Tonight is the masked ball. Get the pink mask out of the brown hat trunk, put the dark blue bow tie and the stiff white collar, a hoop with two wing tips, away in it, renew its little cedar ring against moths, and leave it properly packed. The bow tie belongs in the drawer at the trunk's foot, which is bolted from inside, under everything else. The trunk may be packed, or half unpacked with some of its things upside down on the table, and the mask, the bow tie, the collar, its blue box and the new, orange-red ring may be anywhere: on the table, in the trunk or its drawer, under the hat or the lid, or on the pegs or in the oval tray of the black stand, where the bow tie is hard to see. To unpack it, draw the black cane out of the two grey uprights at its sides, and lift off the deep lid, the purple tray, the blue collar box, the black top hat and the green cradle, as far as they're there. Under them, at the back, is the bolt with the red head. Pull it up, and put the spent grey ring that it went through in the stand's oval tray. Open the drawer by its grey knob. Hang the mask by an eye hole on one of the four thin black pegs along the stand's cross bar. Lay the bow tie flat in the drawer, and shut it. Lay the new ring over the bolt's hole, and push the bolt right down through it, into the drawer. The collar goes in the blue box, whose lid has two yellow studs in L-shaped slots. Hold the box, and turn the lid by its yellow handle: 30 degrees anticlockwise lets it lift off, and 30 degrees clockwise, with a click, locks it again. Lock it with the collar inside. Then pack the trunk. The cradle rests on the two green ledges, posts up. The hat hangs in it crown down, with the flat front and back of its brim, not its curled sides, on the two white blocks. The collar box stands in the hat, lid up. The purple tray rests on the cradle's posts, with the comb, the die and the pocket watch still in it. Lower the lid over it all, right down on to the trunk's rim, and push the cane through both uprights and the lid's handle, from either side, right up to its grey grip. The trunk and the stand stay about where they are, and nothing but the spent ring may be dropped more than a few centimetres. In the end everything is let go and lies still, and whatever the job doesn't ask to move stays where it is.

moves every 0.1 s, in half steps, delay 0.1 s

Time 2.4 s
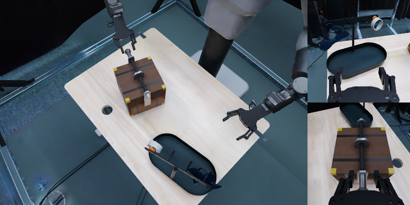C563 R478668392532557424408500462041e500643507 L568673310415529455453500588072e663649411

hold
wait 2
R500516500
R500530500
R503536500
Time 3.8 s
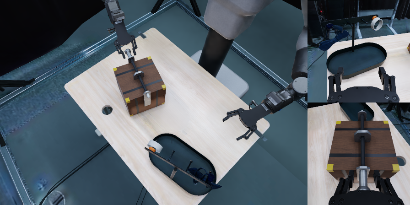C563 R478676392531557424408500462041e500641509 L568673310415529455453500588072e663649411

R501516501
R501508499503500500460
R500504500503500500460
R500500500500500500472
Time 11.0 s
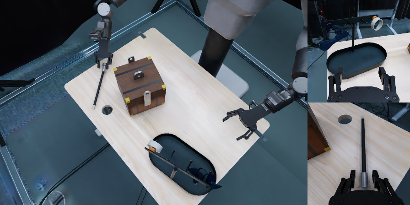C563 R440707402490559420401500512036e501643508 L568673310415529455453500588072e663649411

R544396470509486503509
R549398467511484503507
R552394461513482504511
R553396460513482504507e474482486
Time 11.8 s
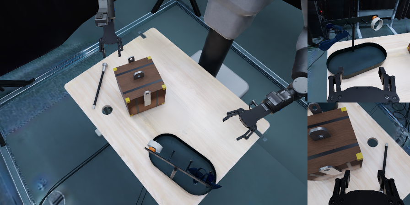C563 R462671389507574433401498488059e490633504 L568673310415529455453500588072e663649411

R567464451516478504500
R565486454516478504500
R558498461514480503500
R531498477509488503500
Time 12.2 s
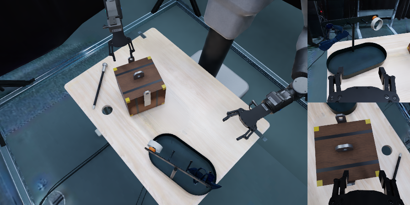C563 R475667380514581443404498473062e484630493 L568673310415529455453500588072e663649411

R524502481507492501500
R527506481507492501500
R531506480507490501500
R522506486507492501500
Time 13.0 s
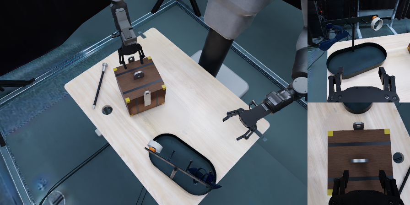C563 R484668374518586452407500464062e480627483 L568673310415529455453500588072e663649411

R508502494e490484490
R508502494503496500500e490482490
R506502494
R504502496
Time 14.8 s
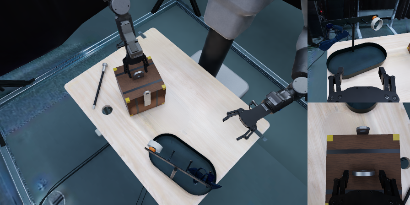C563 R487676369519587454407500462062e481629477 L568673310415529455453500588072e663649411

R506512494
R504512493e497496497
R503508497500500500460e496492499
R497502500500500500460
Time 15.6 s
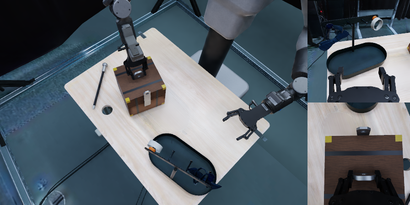C563 R488678368519587455408500462044e480628477 L568673310415529455453500588072e663649411

hold
hold
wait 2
R500478500
R500458500
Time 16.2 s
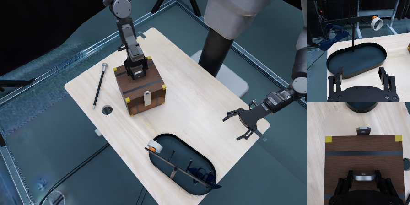C563 R488677368519587455407501462044e480627476 L568673310415529455453500588072e663649411

R500426497
R499406496
R496396496
R494396497
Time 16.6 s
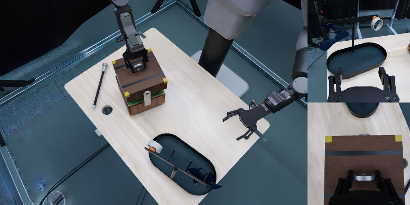C563 R488659368520587455407501462044e476619476 L568673310415529455453500588072e663649411

R490410510496498501490
R485424524
R474458547499496501490
R468480558500494503490
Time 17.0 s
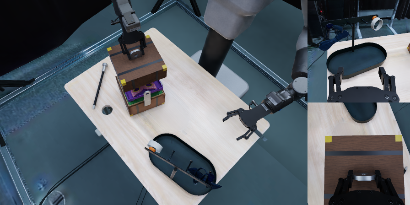C563 R486646373520586454408500460044e474611480 L568673310415529455453500588072e663649411

R467498568501494501490e498462571
R481496543e499464547
R474498544
R474496555500494500490
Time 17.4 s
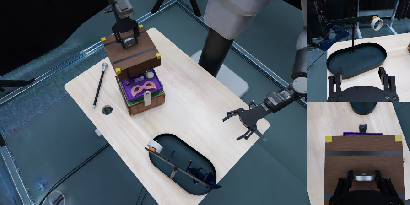C563 R481646384521587455410500457044e474605491 L568673310415529455453500588072e663649411

R465496567
R478498543
R479500544500496500490e510472541
R477502555500492500490e513470549
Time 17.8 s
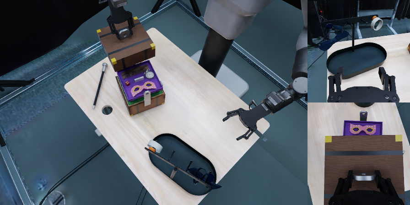C563 R477646394524587456411501454044e476602500 L568673310415529455453500588072e663649411

R463502567500496503490
R471512564500496500490
R474520564500494500490
R482522550
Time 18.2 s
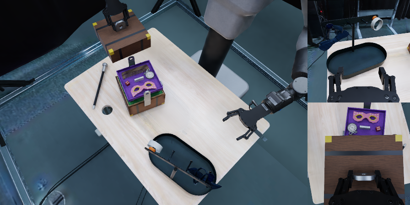C563 R470648407525587457413500450044e480599509 L568673310415529455453500588072e663649411

R486534543500496500490
R491548544500494500490
R495542537
R499548527501496499490
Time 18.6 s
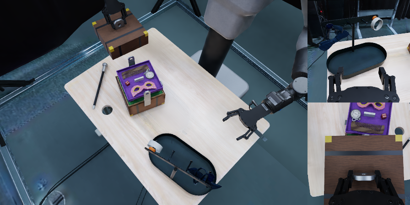C563 R468656416526587458415500448044e483599515 L568673310415529455453500588072e663649411

R503560523500492500490
R504564524
R507562518501496499490
R511568514
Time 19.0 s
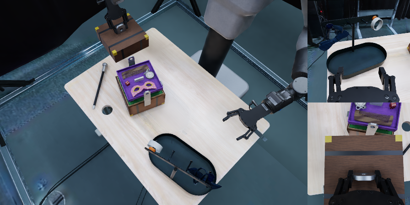C563 R469667419527587458417499444044e484600517 L568673310415529455453500588072e663649411

R513576515501496499490
R509548511
R509548508501496499490
R509560508
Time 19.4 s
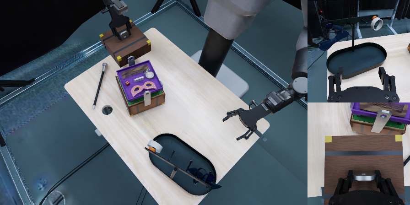C563 R470678420528587459418499442044e485602517 L568673310415529455453500588072e663649411

R514572514501496499490
R510548510
R506538506499496499490
R503538503
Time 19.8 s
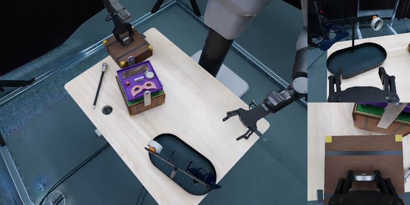C563 R472689422529587460420499440044e484604516 L568673310415529455453500588072e663649411

R503540506
R504532504
R503524503
R503520503
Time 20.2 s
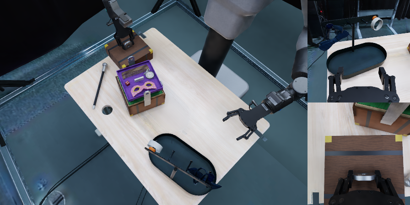C563 R473695423530587460420500440044e484606515 L568673310415529455453500588072e663649411

R501512501
R501510501
R500510500
R500514500
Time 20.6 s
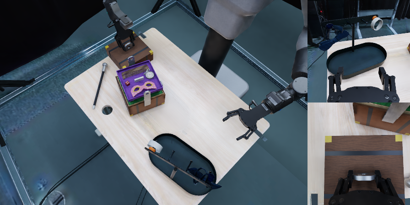C563 R473698423530587460420500440044e484607515 L568673310415529455453500588072e663649411

R500514500
R501514501
R501508501500498500515
R500502500501498499515
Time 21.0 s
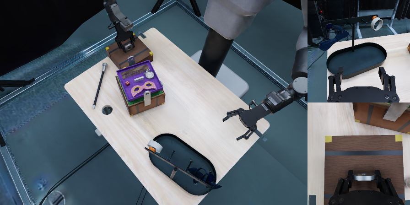C563 R473700423530587460420500440045e484608514 L568673310415529455453500588072e663649411

R500500500500500500513
hold
hold
hold
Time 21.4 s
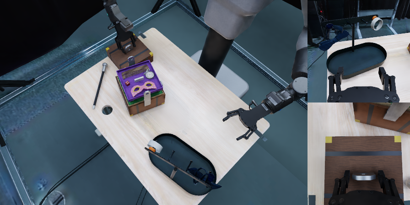C563 R473700423530587460420500440057e484608514 L568673310415529455453500588072e663649410

hold
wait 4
R497492503 L476498519506506497468
R494484509 L454496539511512491468
R492478509 L438490549513516490479
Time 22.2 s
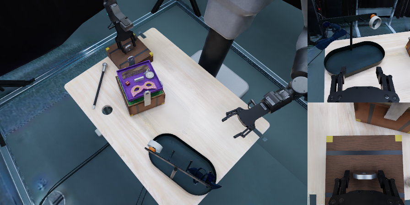C563 R472699424530587461420500440057e484607515 L564674314415533460456497590045e663650409

R493482504 L458490532507512496500
R493478504 L456490530507508493480
R489470509 L447494537511508489480
R485462510 L433484546511512489487
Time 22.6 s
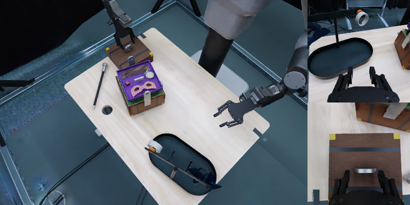C563 R471694427530587461420500440057e485605517 L553673322415544469462492592023e662652403

R489474506 L455488529507508493500
R494488500 L455486526506506491500
R500496497 L447490532510504487500
R500496497 L431478539510506487500
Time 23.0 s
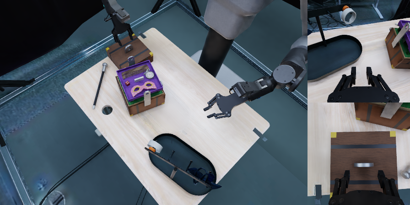C563 R470692427530587460420500440057e485604518 L545672328418552475464489593022e657656397

R499496499 L452482526506504491500
R499496499 L451480525504504490500
R499496499 L444486532505502483500
R500496497 L428474539504502484500
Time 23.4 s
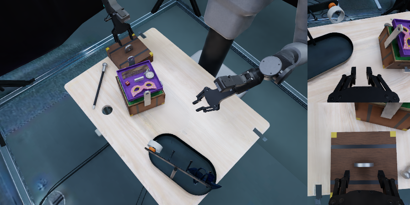C563 R470692427530587460420500440057e485604518 L535671333424562479464488593022e649660386

R500496497 L448478527503502491500
R499496499 L456494527503502480500e490466353
R499496499 L448496536501502473500e445468356
R499496499 L435490543501502470500e405470362
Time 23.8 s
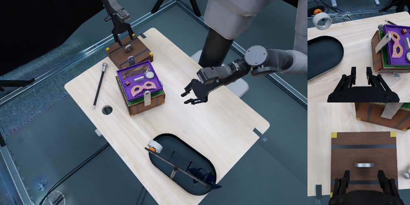C563 R470692427530587460420500440057e485604518 L526667339427566481464486592022e641659369

R499496496 L449492534498502476500e418472392
R497496497 L447490537495504473500e397478416
R499498499 L441488540494506475500e392456405
R499498499 L433482546494506480500
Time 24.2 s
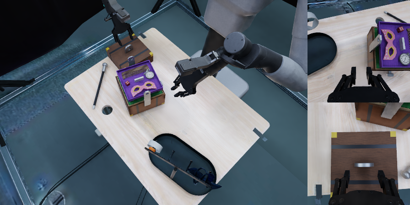C563 R470692427530587460420500440057e485604518 L514666349440578484464491593022e625649348

R500498497 L458486520493504487500
R500498497 L465492513490504487500e440386407
R499498499 L452500534493504485500e413374420
L444496535489504483500
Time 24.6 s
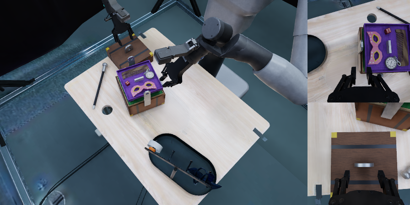C563 R470692427530587460420500440057e485604518 L507665355447583484465496594022e611634333

L461494520491504489500
L461502523494502492500e433446496
L454518533498498490500e422450508
L447518540498500490500
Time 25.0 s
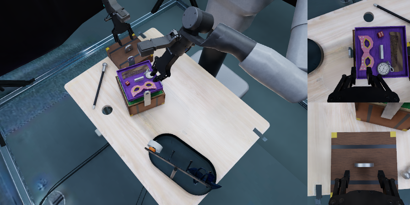C563 R470692427530587460420500440057e485604518 L498667361453587482466501594022e596620329

L463512526497500492500
L473516519501498493500e458470512
L473520513504496496500e465468507
L473518510503496497500
